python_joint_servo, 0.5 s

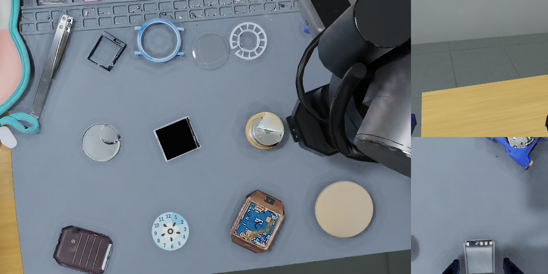R joints -67 -55 60 -106 -77 90 -48, 337 -174 19, 0 0 -100, 38 -93 0, 36. L joints -23 10 13 -128 16 70 91, 538 228 214, 95 -12 -29, -12 -99 4, 103. Camera 310 8 703, 1 -8 -100, 1 -100 8
right.servo_j([-1.168, -0.963, 1.053, -1.848, -1.347, 1.566, -0.835])
right.gripper.move(0.036)
left.servo_j([-0.402, 0.181, 0.223, -2.228, 0.281, 1.222, 1.585])
left.gripper.move(0.103)

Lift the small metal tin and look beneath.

right.servo_j([-1.276, -0.907, 1.054, -1.880, -1.415, 1.621, -0.647])
right.gripper.move(0.050)
